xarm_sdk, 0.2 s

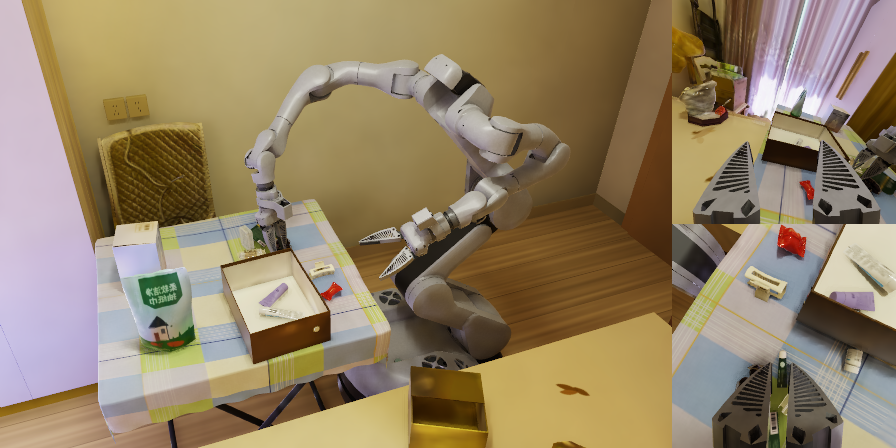R 523 -147 42, -8 15 -99, 89 46 0, 30. L 345 247 237, 94 -3 -34, 8 -95 30, 119. Camera 910 1480 1286, -29 -77 -56, -94 35 0
right.set_servo_cartesian([523.2, -147.5, 42.1, -179.9, -9.7, 117.5])
right.set_gripper_position(215)
left.set_servo_cartesian([344.9, 247.2, 237.5, 139.3, -63.0, 42.3])
left.set_gripper_position(844)

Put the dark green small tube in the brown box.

right.set_servo_cartesian([522.9, -144.1, 32.0, -180.1, -9.8, 117.5])
right.set_gripper_position(217)
